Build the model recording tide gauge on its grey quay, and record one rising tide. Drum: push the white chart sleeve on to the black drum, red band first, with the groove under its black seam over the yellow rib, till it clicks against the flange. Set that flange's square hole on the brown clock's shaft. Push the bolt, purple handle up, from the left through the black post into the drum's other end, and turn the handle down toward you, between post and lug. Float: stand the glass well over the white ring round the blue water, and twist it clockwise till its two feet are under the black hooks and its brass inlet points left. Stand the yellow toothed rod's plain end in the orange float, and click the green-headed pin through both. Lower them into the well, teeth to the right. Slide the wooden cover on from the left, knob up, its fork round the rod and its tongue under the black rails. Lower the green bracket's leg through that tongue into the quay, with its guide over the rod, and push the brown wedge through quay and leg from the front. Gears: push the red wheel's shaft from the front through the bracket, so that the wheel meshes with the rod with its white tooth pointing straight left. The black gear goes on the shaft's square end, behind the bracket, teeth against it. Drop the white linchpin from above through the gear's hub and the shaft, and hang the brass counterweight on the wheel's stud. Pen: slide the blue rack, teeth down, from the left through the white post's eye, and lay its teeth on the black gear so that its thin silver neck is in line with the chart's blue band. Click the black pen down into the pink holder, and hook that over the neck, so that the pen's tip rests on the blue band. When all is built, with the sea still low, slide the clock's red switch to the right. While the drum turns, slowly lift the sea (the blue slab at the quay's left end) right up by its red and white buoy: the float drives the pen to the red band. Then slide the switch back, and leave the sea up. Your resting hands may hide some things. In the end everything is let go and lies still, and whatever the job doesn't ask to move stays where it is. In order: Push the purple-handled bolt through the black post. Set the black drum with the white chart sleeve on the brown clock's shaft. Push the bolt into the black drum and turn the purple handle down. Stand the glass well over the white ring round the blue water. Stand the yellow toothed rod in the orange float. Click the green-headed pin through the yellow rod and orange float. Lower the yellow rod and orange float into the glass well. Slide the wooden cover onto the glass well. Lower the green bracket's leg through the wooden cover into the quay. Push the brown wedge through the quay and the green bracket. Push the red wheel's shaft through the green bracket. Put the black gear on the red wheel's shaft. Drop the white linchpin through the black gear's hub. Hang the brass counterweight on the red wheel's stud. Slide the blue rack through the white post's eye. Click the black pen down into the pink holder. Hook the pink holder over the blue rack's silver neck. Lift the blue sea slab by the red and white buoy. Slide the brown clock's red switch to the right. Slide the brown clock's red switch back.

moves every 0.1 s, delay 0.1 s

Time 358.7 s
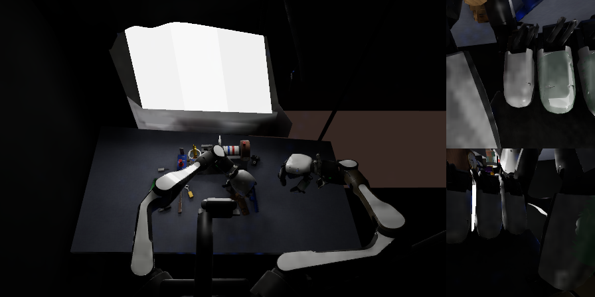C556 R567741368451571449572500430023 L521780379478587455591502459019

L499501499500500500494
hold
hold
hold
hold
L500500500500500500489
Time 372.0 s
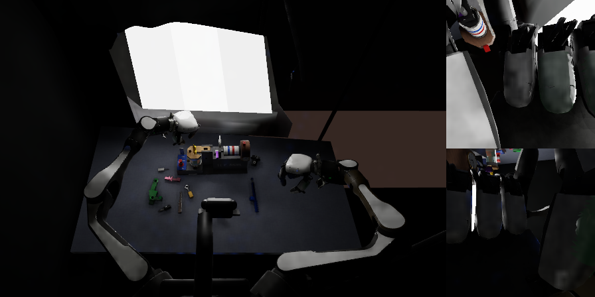C556 R567741368451571449572500430023 L465739423530591473580491559021

L457536472502522506505
L456538467503523504500
L453541462504524504500
L447542457503523503500
L444541455502522503500
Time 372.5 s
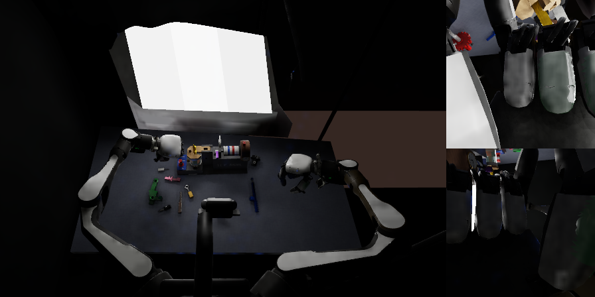C556 R567741368451571449572500430023 L447756409510597476599493515022

L448539458499517504500
L456537461496512505500
L469533470495507505500
L479530477495503505500
L489518488497501503500
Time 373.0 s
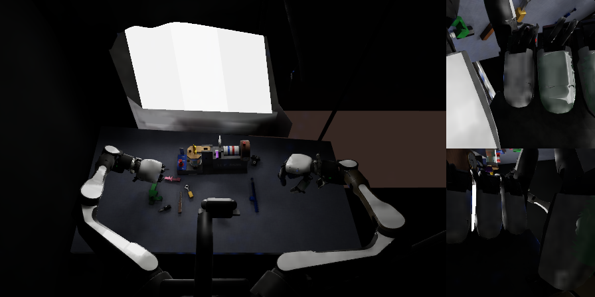C556 R567741368451571449572500430023 L427772392499597475600499491022

L497508494
hold
hold
hold
L500507500
L500512499
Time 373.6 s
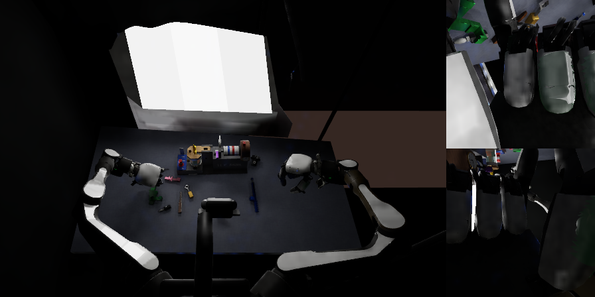C556 R567741368451571449572500430023 L426775390497596473600500491022

L500513498500500500500
L500512497
L500510498
L499509498
L500508498500499500496
